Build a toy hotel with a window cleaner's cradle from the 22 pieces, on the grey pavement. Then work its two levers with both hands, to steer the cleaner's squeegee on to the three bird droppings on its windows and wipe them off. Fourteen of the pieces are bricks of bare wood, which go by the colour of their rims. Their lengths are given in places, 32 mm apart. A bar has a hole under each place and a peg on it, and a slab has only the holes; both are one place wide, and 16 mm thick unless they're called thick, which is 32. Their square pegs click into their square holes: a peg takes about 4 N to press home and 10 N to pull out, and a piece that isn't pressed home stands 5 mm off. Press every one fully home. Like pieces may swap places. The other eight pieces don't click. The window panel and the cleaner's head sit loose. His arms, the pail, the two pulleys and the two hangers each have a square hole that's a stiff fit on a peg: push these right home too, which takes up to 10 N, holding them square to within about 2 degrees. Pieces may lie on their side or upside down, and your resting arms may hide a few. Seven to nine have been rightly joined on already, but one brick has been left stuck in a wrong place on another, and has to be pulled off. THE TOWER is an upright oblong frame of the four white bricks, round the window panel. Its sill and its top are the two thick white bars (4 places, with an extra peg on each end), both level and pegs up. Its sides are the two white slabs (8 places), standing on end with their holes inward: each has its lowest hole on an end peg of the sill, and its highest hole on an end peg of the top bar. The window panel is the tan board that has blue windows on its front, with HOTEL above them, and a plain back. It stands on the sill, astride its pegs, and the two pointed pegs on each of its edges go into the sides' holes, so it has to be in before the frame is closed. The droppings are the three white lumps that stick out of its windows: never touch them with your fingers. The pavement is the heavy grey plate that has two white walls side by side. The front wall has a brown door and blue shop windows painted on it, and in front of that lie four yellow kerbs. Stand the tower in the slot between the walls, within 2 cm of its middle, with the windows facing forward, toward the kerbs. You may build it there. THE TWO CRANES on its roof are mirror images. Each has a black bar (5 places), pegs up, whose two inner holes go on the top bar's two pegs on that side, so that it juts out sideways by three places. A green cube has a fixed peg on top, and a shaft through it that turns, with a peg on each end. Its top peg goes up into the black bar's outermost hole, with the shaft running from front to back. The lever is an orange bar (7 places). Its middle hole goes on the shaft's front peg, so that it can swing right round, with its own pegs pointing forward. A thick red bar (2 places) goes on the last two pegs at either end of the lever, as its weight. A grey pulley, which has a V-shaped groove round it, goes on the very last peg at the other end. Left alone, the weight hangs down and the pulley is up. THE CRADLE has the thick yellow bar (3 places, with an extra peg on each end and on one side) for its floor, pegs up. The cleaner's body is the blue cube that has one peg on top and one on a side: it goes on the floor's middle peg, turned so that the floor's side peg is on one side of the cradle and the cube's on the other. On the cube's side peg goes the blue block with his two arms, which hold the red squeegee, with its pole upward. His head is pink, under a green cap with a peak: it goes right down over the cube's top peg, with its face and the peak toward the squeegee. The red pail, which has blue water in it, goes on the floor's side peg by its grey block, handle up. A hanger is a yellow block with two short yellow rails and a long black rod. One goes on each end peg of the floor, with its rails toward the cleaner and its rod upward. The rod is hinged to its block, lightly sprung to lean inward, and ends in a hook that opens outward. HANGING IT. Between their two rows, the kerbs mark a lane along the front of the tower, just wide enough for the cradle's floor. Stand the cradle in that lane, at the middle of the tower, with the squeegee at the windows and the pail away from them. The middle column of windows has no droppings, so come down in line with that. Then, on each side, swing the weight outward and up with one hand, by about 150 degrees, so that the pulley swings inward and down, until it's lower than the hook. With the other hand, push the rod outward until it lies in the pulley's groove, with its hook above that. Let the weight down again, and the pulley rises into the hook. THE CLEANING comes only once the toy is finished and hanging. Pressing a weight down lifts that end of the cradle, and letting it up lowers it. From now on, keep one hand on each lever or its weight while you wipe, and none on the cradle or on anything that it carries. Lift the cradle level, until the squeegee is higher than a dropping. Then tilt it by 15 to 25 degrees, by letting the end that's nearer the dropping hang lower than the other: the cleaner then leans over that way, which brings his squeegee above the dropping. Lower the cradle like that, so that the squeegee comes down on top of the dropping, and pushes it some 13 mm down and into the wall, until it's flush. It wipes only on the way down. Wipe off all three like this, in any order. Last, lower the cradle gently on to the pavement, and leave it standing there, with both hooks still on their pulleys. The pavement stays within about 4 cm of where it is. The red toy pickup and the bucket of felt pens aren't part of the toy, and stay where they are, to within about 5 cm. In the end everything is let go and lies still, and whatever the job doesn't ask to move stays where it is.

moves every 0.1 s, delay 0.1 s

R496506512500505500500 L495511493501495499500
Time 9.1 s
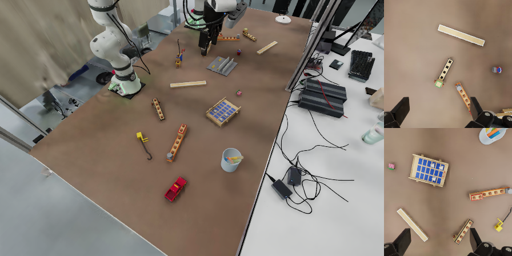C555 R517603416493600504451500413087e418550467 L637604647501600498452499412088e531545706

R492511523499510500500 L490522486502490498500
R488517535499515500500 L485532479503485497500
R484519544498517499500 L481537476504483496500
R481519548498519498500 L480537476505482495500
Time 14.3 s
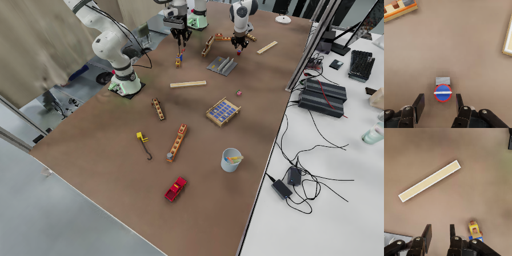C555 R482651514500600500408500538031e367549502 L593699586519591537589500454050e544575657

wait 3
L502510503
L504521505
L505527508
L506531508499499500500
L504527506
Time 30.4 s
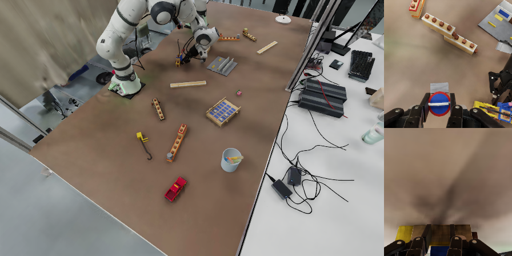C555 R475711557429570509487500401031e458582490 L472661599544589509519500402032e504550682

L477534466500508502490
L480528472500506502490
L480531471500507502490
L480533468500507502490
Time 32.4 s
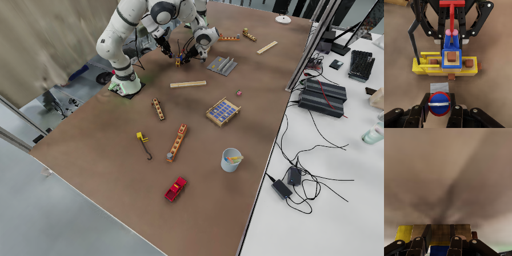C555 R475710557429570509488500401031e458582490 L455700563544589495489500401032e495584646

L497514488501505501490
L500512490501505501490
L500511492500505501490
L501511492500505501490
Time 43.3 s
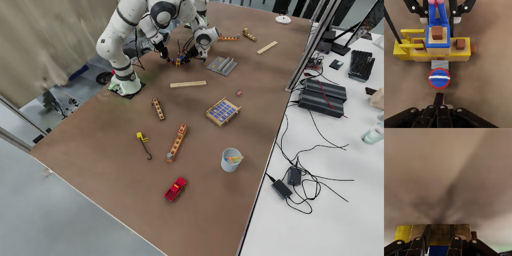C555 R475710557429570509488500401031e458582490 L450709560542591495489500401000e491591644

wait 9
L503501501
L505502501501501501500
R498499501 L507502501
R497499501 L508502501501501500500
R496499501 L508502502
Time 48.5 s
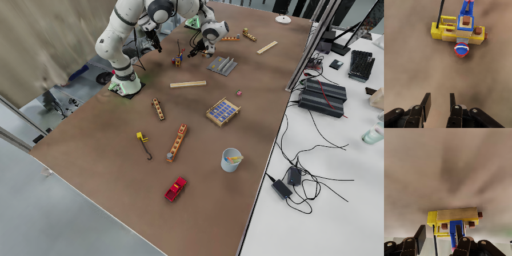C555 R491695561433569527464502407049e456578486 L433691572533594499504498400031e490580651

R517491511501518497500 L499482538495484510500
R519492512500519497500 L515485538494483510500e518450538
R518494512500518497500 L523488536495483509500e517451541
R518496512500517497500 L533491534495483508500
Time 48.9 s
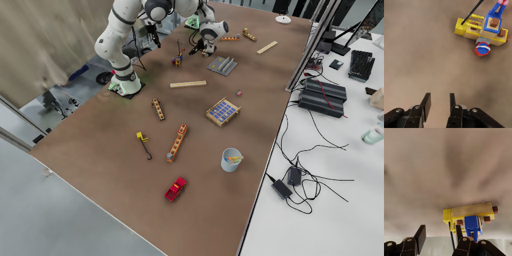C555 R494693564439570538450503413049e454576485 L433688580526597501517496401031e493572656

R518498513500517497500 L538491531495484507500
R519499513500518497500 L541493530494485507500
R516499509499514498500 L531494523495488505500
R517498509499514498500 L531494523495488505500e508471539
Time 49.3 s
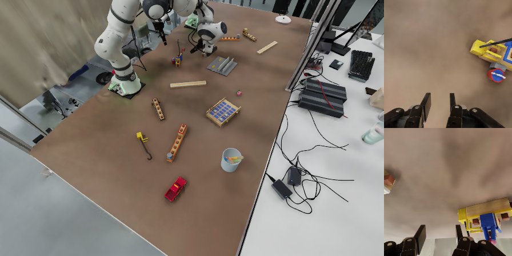C555 R498693569447570547437504423049e452574484 L445687588520598502530496405031e499562665

R519497510499515498500 L530494524495487506500e506473541
R520497512499516498500 L532494525495486507500
R517497508499513498500 L524492521495490505500
R517498508499513498500 L526491521495490505500
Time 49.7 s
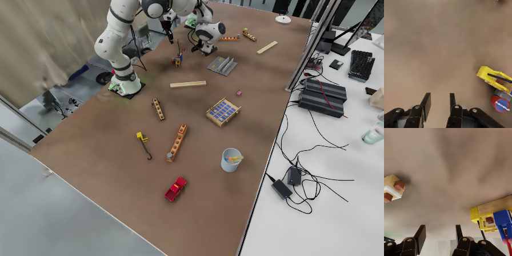C555 R501693573454571554426503433049e451573484 L457688595516599502543495410031e502555674

R518498510499515498500 L527491521495489505500
R520497512499517498500 L532492522495488506500
R516497509499513498500 L525493517496490505500
R516497508499513498500 L527493518496490505500
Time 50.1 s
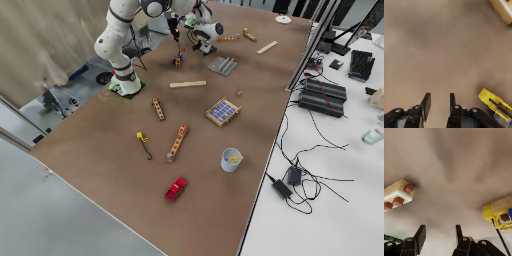C555 R504693576462571560417503444049e450571485 L468687601512599502553495416031e505550683

R518497509499514498500 L528493518496490505500
R520497511499516498500 L532493520496490505500
R516497508499513498500 L525492515496492504500
R516497509498513498500 L527492514496492504500
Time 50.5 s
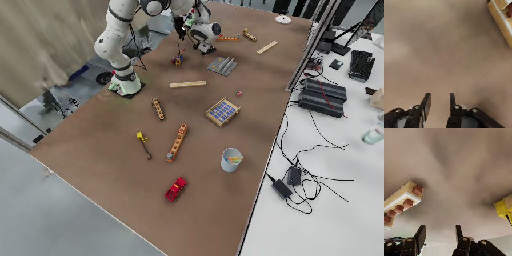C555 R507693579470571563411503454049e450571485 L477688606509600503562497421031e507547689

R517496510498514498500 L528492514495491504500
R519496512498516498500 L533492515495489505500
R516496510498513498500 L526493511496492504500
R516497510498513499500 L529492507496491504500
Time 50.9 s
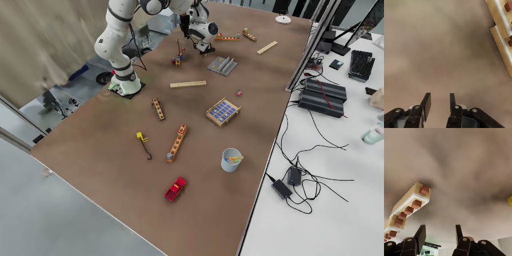C555 R510693582480572566405502469049e449570486 L489688612506600503571498429031e508545697

R518497511498514499500 L531492502496491503500
R520496513498516499500 L536493500495489503500
R517496511498513498500 L527493498496492503500
R516497511498513499500 L528494494496491503500
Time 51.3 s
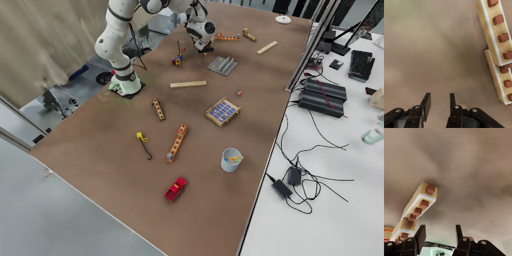C555 R513694585488573567402501480049e448569488 L499687614504600503577499436031e510544701

R517498511498514499500 L530494490496491503500
R518498512498516499500 L536494486496489503500
R516498511499512499500 L527495487496492502500
R515500511499513499500 L528495484496492502500
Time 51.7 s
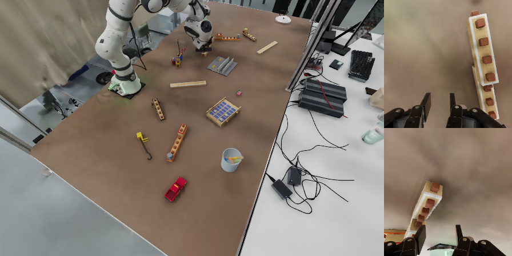C555 R516694588497574567400501495049e448569490 L512687614502600503584500446031e512544702

R517502511499514499500 L529495482496491502500
R518504511499515499500 L531496480497490502500
R516504512499513500500 L527496479497492502500
R516507513499513500500 L522497478497493502500
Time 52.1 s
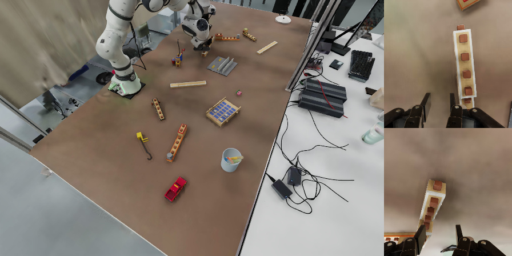C555 R518694589506575566400501508049e448569492 L523686613501600502589500455031e514544701

R517509513500514500500 L517498478498495502500
R517509513500513500500 L514499479498496501500
R517509513500512500500 L511499480498496501500
R518507513501510500500 L508499481498497501500
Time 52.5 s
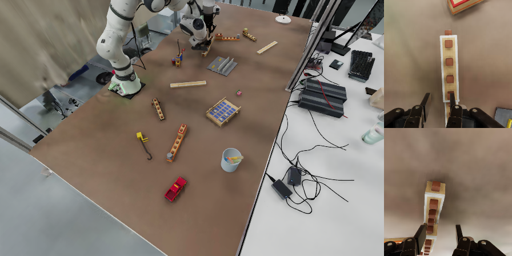C555 R519697591513577563402500520049e449571495 L529686611501600501592500461031e515544700

R519506514501510500500 L504499483
R520506514501510500500 L500499484
R521507514501511499500 L498499484
R520508515501511499500 L497499485
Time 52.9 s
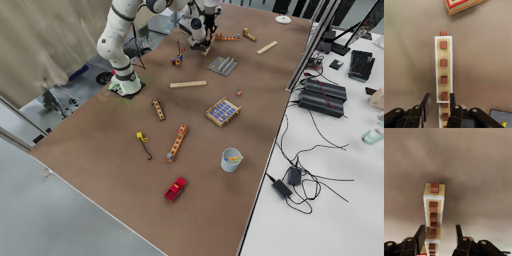C555 R520698592518578561404500529049e450573496 L531686610501600501593500462031e516544699

R519509515501511499500 L497499485
R518508513502508500500 L497499487
R517506511502505499500 L496500491
R517504509502503499500 L496501494
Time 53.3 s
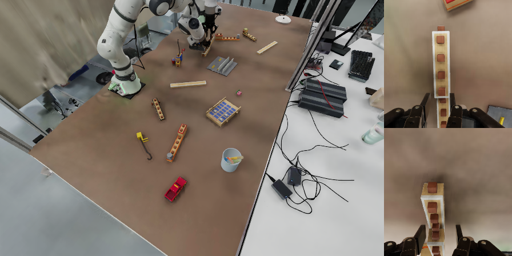C555 R521700593522578559407499536049e452575497 L531685607501600500593500462031e516545698

R516502508502503499500 L496501498
R515501508 L497500500
R514501507
R512501507
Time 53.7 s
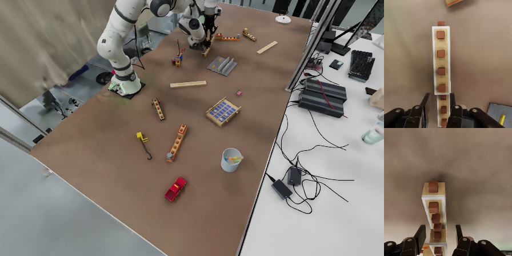C555 R523700594523577559407499538049e453577498 L530686606500600500593500462031e516545697

R508502505
R505502503
R502501502
hold
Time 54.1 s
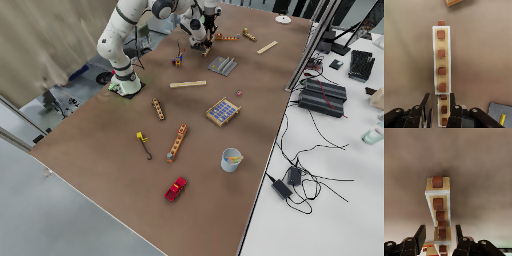C555 R525700596524576560408498539049e454578498 L530686606500600500593500462031e516545697

hold
R499499498
R499500497
R499499497
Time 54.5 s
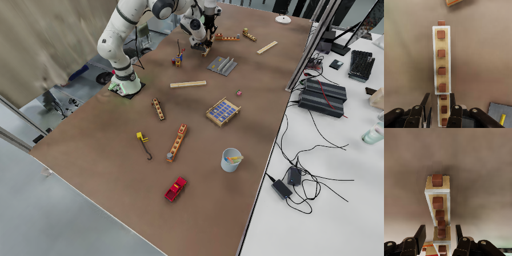C555 R525700596524576560408499538049e454579498 L530686606500600500593500462031e516545697

R499499498
R499499498
R499499498
R499499498
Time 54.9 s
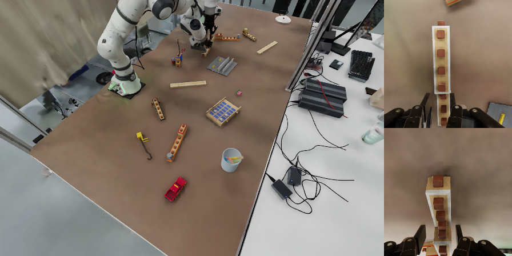C555 R525701596524576560408499538049e454579498 L530686606500600500593500462031e516545697

R499499499 L500500502
R498499499 L500501502
R498498500
R498498500
R498498500
R498499499
R498500499
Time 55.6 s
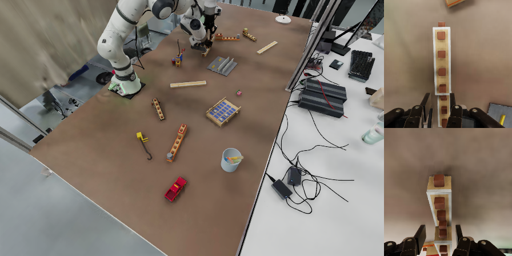C555 R525700596525576560408500538049e454579498 L530686607500600500593500462031e516545697

R498500499
hold
hold
hold
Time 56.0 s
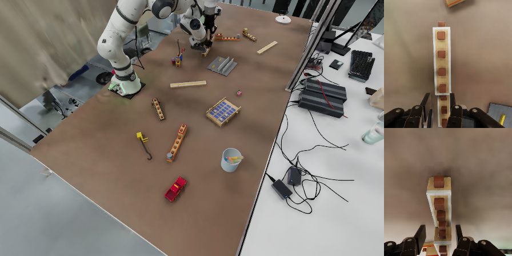C555 R525700595524577559408500538049e454578498 L530686607500600500593500462031e516545697

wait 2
R502507506 L501508500
R504512511 L501514500
R506515514 L502519499
R508514514 L501518499
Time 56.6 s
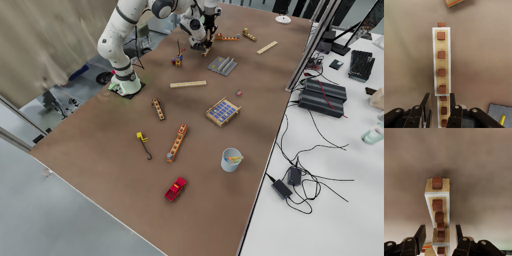C555 R524701596524577559407500537049e454579499 L530687607500600499593499462031e516545697

R510515515 L501518498
R511515513 L501517497
R512516513 L501516497
R512516512 L501516497
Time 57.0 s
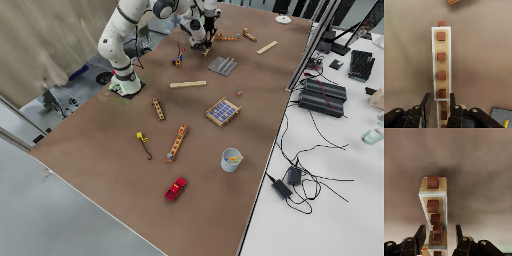C555 R524703599523577559407500537049e454580502 L530691607500600499593500462031e517546694

R511515512 L501515497
R511515512 L502514497
R511515512 L502514497
R511514510 L502512497
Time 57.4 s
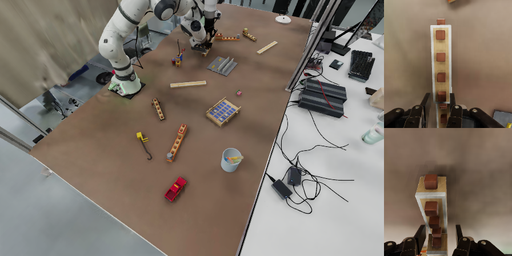C555 R525705600523577559407500537049e455583503 L530693607500600499593500463031e518546692

R510512508 L501510497
R509511506 L501508497
R508510505 L501507497
R508509505 L501506497
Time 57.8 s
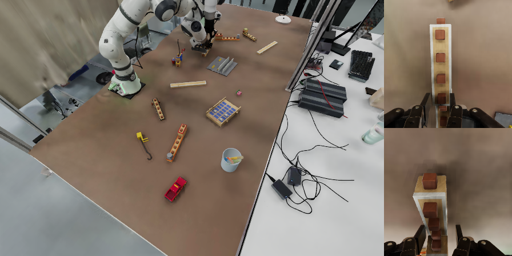C555 R526707601523577560407499537049e456584504 L530694607500600499593500463031e518547690

R507508504500500499460 L501506497501500500469
R505506503500500499460 L501505497501500500469
R503503502500501499460 L502504497500500500473
R501500501500501500464 L502502496500500500483
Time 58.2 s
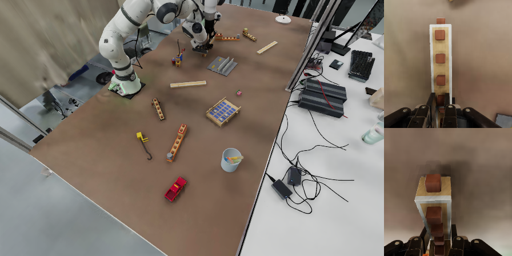C555 R528709602524577560407500537032e457586504 L530695607499600500593500463014e518547690

R501499501500500500468 L501501496500500500487
R501499501500500500468 L501501496500500500487
R501499501500500500468 L501501496500500500487
L501501496
L501501496
L501501496
L501501496
L501501496
L501501496
L501501496
